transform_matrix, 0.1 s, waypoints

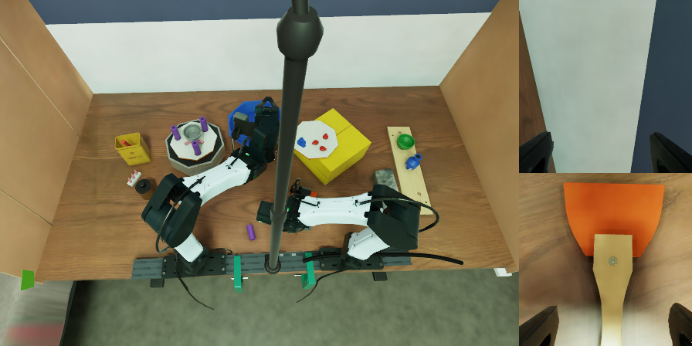R 156 -90 62, 47 -18 -87, -38 -93 -2, 67. L 409 2 289, 98 -11 -16, 16 -2 99, 61. Camera -189 46 992, 47 -1 -88, -4 -100 0
right matrix: 0.798 -0.377 0.470 0.156 -0.334 -0.926 -0.176 -0.090 0.501 -0.016 -0.865 0.062; gripper: 0.067
left matrix: 0.107 0.160 0.981 0.409 0.994 -0.016 -0.106 0.002 -0.002 0.987 -0.161 0.289; gripper: 0.061

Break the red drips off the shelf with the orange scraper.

right matrix: 0.802 -0.381 0.460 0.156 -0.337 -0.924 -0.179 -0.093 0.493 -0.012 -0.870 0.059; gripper: 0.066
left matrix: 0.106 0.156 0.982 0.409 0.994 -0.012 -0.106 0.002 -0.005 0.988 -0.156 0.289; gripper: 0.062
